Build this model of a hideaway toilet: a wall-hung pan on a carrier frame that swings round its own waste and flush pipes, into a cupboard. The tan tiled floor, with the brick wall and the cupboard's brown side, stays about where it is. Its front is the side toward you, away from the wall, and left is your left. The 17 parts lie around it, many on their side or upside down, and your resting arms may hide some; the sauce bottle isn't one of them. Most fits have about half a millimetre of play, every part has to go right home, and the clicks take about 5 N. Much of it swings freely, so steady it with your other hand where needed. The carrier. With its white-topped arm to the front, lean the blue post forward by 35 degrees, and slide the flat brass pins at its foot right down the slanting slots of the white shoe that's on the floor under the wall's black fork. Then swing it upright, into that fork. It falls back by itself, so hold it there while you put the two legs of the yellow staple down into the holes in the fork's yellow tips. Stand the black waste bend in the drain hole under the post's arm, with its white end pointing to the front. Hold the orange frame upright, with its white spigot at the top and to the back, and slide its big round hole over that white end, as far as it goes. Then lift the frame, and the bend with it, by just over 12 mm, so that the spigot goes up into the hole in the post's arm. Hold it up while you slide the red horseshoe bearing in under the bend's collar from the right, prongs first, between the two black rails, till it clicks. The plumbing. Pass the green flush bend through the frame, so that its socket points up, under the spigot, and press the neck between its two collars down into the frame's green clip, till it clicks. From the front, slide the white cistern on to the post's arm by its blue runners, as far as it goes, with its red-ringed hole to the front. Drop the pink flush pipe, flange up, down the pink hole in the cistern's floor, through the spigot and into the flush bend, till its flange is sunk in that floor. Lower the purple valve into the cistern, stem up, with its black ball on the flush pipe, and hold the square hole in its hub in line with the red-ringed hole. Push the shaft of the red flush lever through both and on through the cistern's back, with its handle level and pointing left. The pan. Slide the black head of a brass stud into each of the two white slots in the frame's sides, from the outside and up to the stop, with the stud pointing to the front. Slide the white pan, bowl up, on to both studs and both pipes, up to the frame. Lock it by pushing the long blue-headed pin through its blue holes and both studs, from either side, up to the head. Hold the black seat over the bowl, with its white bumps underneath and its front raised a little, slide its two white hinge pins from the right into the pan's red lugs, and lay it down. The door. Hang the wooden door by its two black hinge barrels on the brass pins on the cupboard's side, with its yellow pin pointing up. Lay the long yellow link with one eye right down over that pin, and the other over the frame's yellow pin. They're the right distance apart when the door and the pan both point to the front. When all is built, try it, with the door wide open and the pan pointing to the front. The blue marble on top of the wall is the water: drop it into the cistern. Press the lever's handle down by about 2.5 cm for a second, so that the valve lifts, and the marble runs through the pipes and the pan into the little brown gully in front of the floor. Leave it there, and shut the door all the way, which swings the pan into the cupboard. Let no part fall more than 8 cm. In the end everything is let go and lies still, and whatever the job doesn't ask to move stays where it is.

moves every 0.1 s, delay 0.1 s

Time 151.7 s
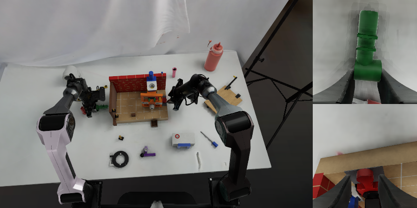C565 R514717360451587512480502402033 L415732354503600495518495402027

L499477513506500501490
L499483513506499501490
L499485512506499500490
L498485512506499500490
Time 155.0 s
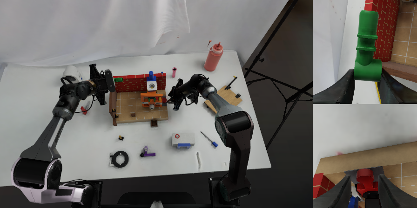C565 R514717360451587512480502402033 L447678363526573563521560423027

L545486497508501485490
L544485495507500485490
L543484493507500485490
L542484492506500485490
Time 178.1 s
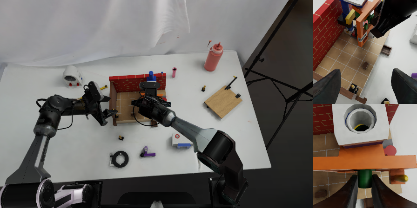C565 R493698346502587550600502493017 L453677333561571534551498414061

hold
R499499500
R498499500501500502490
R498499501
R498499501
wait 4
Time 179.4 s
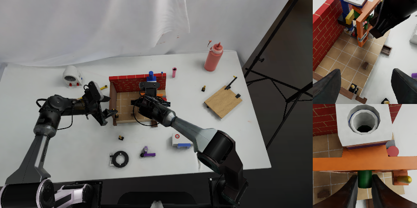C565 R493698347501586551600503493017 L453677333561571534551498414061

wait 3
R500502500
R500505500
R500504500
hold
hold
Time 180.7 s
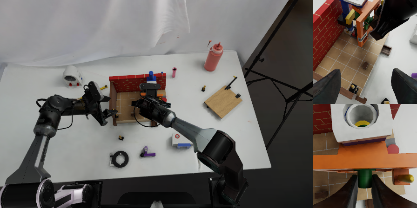C565 R493700346501586551600503493017 L453677333561571534551498414061

R501511498
R502513498497501498490
R502516497497500497490
R502517497497500497490
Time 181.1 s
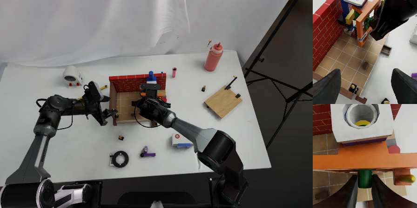C565 R493701347500586552600504493017 L453677333561571534551498414061

R502519497497500497490
R502520497496500497490
R503522496496500497490
R503523496496500496490
R503523496496500496490
R503521496496501496490
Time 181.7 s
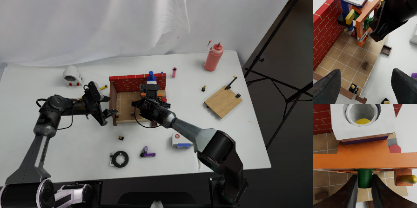C565 R493702346500586551600504494017 L453677333561571534551498414061

R503516497497501497490
R502511497498501498490
R502511497497501498490
R502511497497501498490
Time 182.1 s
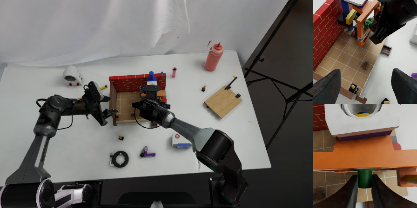C565 R493704346501586551600503493017 L453677333561571534551498414061

R502511497498500498490
R502510497
R502509497
R502509497
R502508498
R502508498
R502508498
R502508498
R502508498
R502508498
R502508498
R502508498
R502508498
R502508498
R501505499
R500501500500500500490
hold
R500502500
R501502500
R501502500
R501502500
R500502500
R501502500
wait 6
R500502499500500500518
R500502499500500500518
R500501500500500500513
R497489503
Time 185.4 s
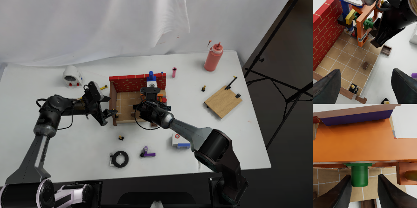C565 R494709345504588548600499493033 L453677333561571534551498414061

R495483504503500503500
R495484504503500503500
R496485504503500503500
R498489502
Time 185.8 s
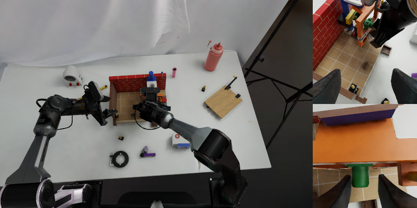C565 R494708346503587549600500493033 L453677333561571534551498414061

R499494501
R498488495
R497479488
R498467486502499502514
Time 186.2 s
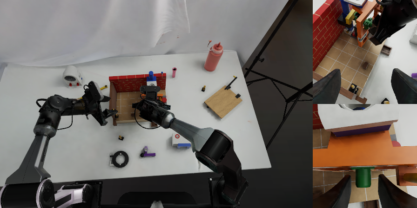C565 R493704346502586550600502493033 L453677333561571534551498414061

R498461485504499503514
R498469488504499503507
R498469493506500504500
R499466498508500506500
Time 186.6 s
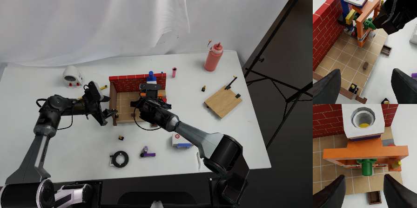C565 R492692342497584554599508493047 L453677333561571534551498414061

R500463500510500507500
R500460500511500508500
R499460499512499508500
R499462498511499508500
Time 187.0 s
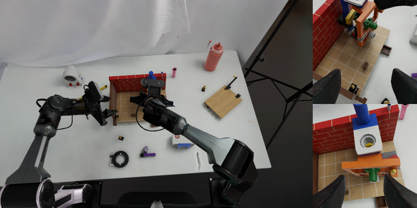C565 R492678343490576564598518493047 L453677333561571534551498414061

R500462497511499508500 L507504500500502501515
R501462497511498508500 L513507500499503501514
R501464497511498508500 L516509501498504502507
R503474512512497505500 L523514501498506503500
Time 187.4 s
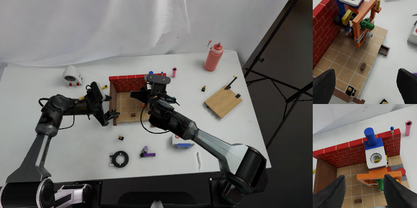C565 R492663343482566573595530497047 L456678333562572532548497412074

R505484526513497501500 L528517501498506504500
R505494529511497499500 L526516501499506504500
R508504534510496496500 L528517499499506504500
R508513538508495494500 L531519498499507505500
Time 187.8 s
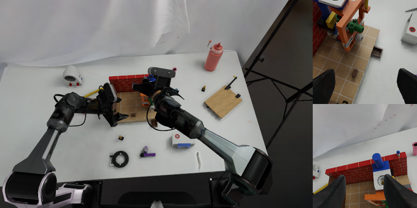C565 R494655350477554581594535504047 L465683332562574524541496409075

R507519541508495492500 L533520497499507505500
R509524541507494490500 L534521495499507505500
R510526540507493489500 L534521493500507505500
R510527538506493489500 L533520492500507505500
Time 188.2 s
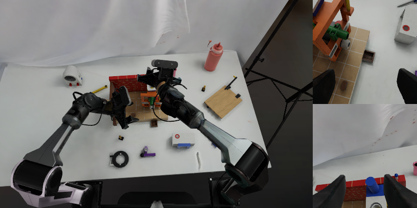C565 R498658365476546585595529512047 L478690330561578516531495405075

R512529536505492489500 L533520491500508505500
R514531535505491489500 L533520489501508505500
R515532533504491489500 L533519488501507505500
R516535531503491489500 L532519486502507505500
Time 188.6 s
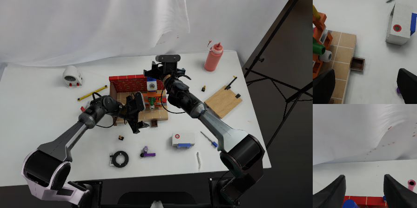C565 R502663376473542587596520519047 L488696326558581510523495403075

R517537529502490489500 L532519485502507505500
R518538526502490490500 L531519485502508504500
R520540523501490490500 L530519484502508504500
R521542520500489491500 L529519482502508504500
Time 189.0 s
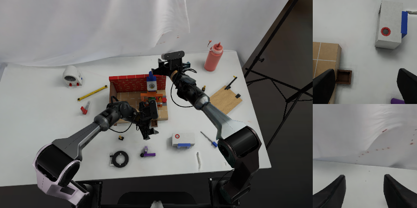C565 R510673387469541586595508531047 L499704320555584503512496401075

R521543518499489492500 L528518482502507504500
R522545514498489493500 L525516483503506503500
R523547510498489493500 L522514485503505502500
R523546508497490494500 L519513486503505502500
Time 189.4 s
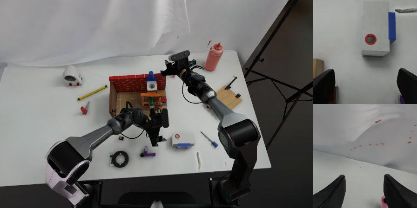C565 R517682393463543582592502540047 L507709314552585500505497400075

R524546505496490495500 L516514490502504502500
R524547501495489496500 L514514494502503501500
R522546498495489497500 L513513497
R513534497496492498500 L509508500
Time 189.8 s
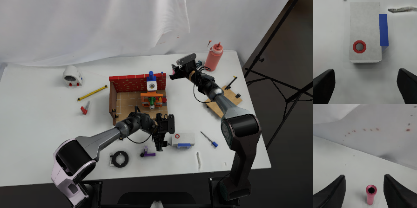C565 R526693395457546577587499549047 L512714310550586498501497400075

R507532496497494499500 L506503501
R503531496497496499500 L504500501
R502533496497496499500 L503499501
R504531497497498500500 L503499501
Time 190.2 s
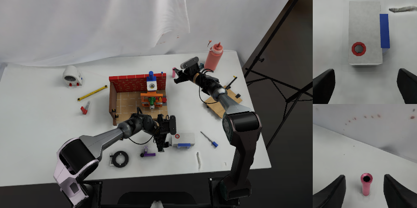C565 R529701395453548574584499555047 L513715310550587498501497400075

R503524497497498500500 L503499500
R500520499 L502499500
R497518500
R496518501
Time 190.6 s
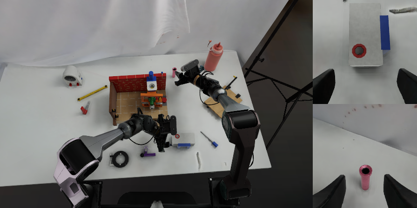C565 R530706395452549572583499556047 L514715310550586499500499400075

R495515503
R493513504
R493512504
R494511502
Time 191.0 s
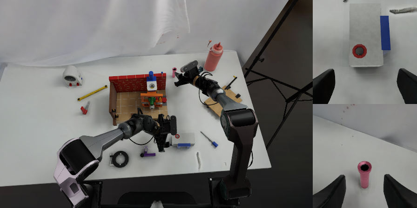C565 R530709396452550572583500556047 L514715310551586499500499400075

R495509500
R496508499
R496507499
R496507499
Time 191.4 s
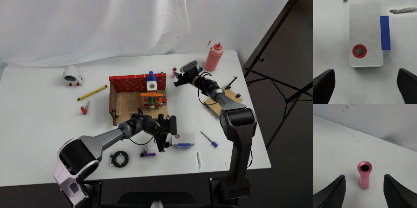C565 R529710397452550572583500556047 L514715310551586499500499400075

R496507499
R496506499
R497503500
hold
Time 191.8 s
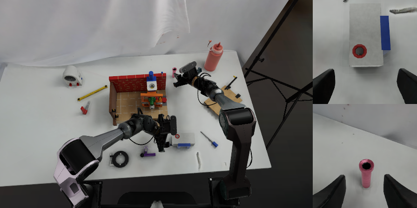C565 R529712396452551572583500556047 L514715310551586499500499400075

hold
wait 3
R499503507500498500500 L505508500501499499500
R498506514500496500500 L509515499
R498508516500495500500 L510519499501499498500
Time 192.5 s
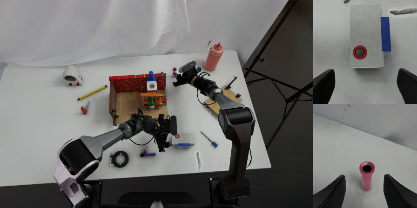C565 R527712398450550571582500557047 L515716310551586500500500400075

R500507510500497500500 L506517499
R501507508 L505515499
R499505507 L505512499
R498505507 L504512499
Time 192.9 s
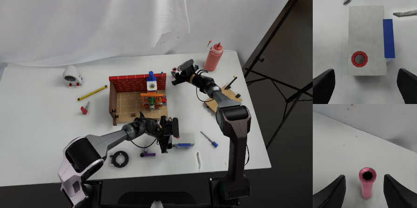C565 R525714401447549569579500561047 L517720310553585501501501400075

R499504505 L503509500
R499504505 L503509500
R498505506 L504509501
R497505506 L506510501
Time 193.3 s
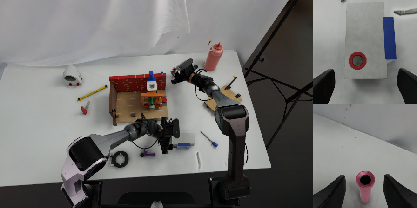C565 R525715403447549569579500561047 L518723310553585501501500400075

R498505506 L506509501
R501504504 L505505501
R503503502 L503502501
R504502502499501499460 L503500502501500500460
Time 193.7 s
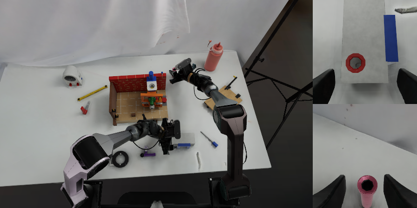C565 R523716405446549569579501561047 L519725309552585501501500400075

R504502501499501499460 L502501502501500500460
R504502501500501499468 L502501502500500500460
R503502501500501499478 L502501501500500500460
R503502501500501499478 L501501501500500500460
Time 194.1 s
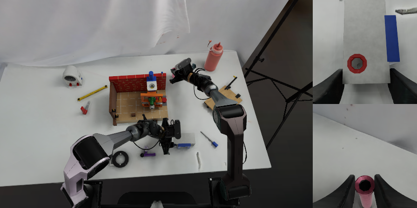C565 R523716405446549569579501561023 L519725310552585501501501400052

R503502501500501499478 L500501501500500500460
R503502501 L500501500
R502502500
hold
hold
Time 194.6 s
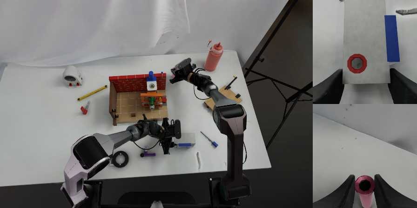C565 R523716405447549569579500561023 L520725310552585501501501400052

R501493499 L500492500
R500484499 L500484500
R500477499 L500477499
R499470499 L500471499
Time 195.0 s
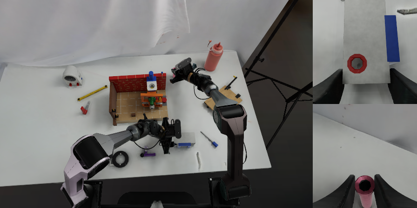C565 R524716405448551569580500560023 L519724310552586502501501400052

R498472500 L501474499
R498476502503500502490 L501481500
R498482502503500502490 L501487500
R497485501 L501488500
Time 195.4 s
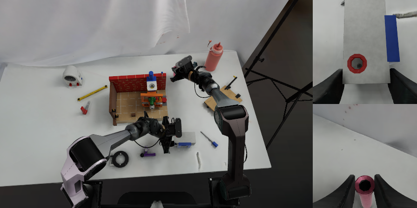C565 R524712405448551569580500560023 L519720310551586501501500400052

R497485501 L501488500
R498486501 L501488500
R498488501 L501491501
R498492501 L501494501
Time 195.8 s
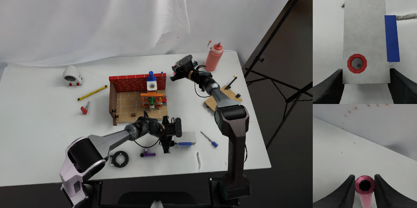C565 R524710405448550569580500560023 L519718310552586501501501400052

R499496500 L501497501
R499498500
R499498500
hold
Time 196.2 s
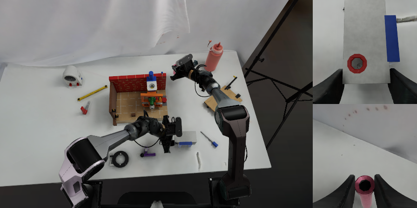C565 R524709405448549570580500560023 L520717310552585501501501400052

hold
hold
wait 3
R499501490502495497490 L499490499507502498490
R499502480504490494490 L498480498514504497490
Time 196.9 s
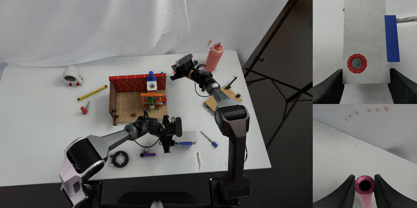C565 R524708405447549570580499561023 L520717310552585502501501400052

R498502469506485492490 L497472497520505496490
R498504465506483492490 L497471496523506495490
R498503463508483493490 L497470496523507494490
R498501461509483493490 L497469495523507494490
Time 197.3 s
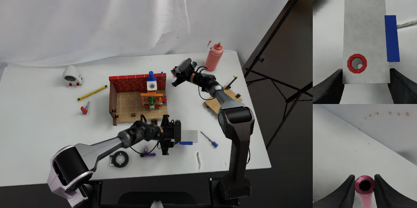C565 R522707396440548563568489573023 L519707309557581515496521402052

R497499460511483494490 L496468494523507493490
R497497460512484495490 L496467493523507492490
R498495460513485496490 L495466492523507492490
R498494460514485496490 L495464492523507491490
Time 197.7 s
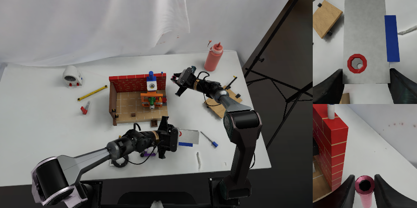C565 R520705383430544556551475582023 L518695306565570528491544411052

R499493460515486497490 L495463490522506490490
R499492460516487497490 L494463489522506490490
R500490461517489498490 L494463487521506489490
R500489461517490499490 L493462485521506488490
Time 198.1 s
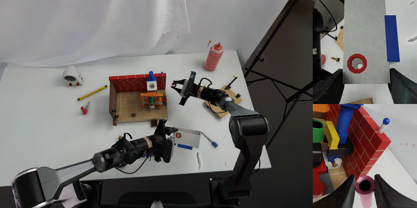C565 R519700370423537551535458584023 L516682302574556537489565425052

R501488462518491499490 L492462483521507487490
R501488463519492499490 L491462482521507487490
R502489467517494499490 L490461479519507486490
R503490471516496500490 L489461477519507485490
